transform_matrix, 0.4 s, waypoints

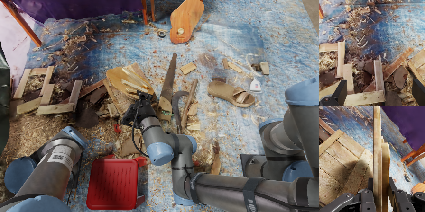R 324 106 217, 84 35 -42, 55 -52 65, 22. L 375 528 467, 45 -2 -89, 0 -100 3, 87. Camera 69 2 814, 32 1 -95, 1 -100 -1
right matrix: -0.011 0.550 0.835 0.324 0.777 -0.521 0.353 0.106 0.630 0.653 -0.421 0.217; gripper: 0.022
left matrix: 0.892 0.004 0.452 0.375 0.017 -1.000 -0.024 0.528 0.452 0.030 -0.892 0.467; gripper: 0.087

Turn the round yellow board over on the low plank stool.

right matrix: 0.175 0.512 0.841 0.321 0.550 -0.759 0.347 0.111 0.816 0.402 -0.415 0.244; gripper: 0.000
